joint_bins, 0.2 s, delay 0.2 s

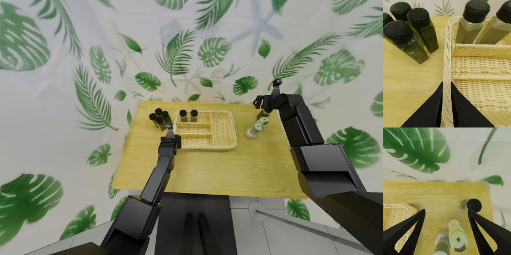R joints -19 29 6 -81 -30 -3 58, 640 -374 183, 65 -1 -76, -3 -100 -1, 86. L joints -9 -2 -19 96 0 19 -42, 482 132 71, 71 1 -70, 1 -100 0, 14. Torso joints 19. Base. Camera 217 26 642, 50 0 -87, 0 -100 0

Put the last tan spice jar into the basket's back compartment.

122 131 126 149 127 132 114 219 128 128 128 128 128 128 128 18 128 128 128 128
